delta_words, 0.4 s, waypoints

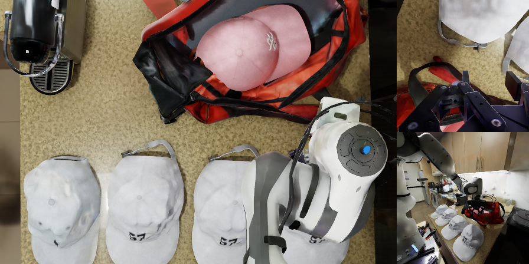R 219 987 -7, 0 100 0, -85 0 -52, 52. Camera 1155, 0 100 3, 100 0 0

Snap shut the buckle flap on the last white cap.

R left 11 down 87 ccw 9 open 1
